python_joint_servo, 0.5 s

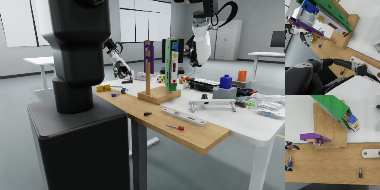R joints 136 -42 -91 107 44 11 -5, 356 -267 266, 14 85 -52, 49 -51 -70, 0, tips -3 126 200, -3 147 204, -13 120 143, -34 125 145, -52 130 146. L joints -55 53 2 -108 45 2 26, 284 144 122, -35 -67 -65, 90 -5 -43, 92, tips 10 78 206, 12 190 214, 20 120 144, 41 126 145, 59 131 145. Camera -231 -769 348, 55 78 -30, 81 -58 -1
right.servo_j([2.365, -0.725, -1.582, 1.875, 0.765, 0.190, -0.089])
right.gripper.move(0.000)
right.move_thumb(-0.003, 0.126, 0.200)
right.move_index(-0.003, 0.147, 0.204)
right.move_middle(-0.013, 0.120, 0.143)
right.move_ring(-0.034, 0.125, 0.145)
right.move_little(-0.052, 0.130, 0.146)
left.servo_j([-0.961, 0.921, 0.033, -1.885, 0.792, 0.037, 0.456])
left.gripper.move(0.092)
left.move_thumb(0.010, 0.078, 0.206)
left.move_index(0.012, 0.190, 0.214)
left.move_middle(0.020, 0.120, 0.144)
left.move_ring(0.041, 0.126, 0.145)
left.move_little(0.059, 0.131, 0.145)

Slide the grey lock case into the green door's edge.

right.servo_j([2.140, -0.768, -1.444, 1.743, 1.061, 0.315, -0.222])
left.gripper.move(0.097)
left.move_thumb(0.010, 0.079, 0.206)
left.move_index(0.012, 0.189, 0.214)
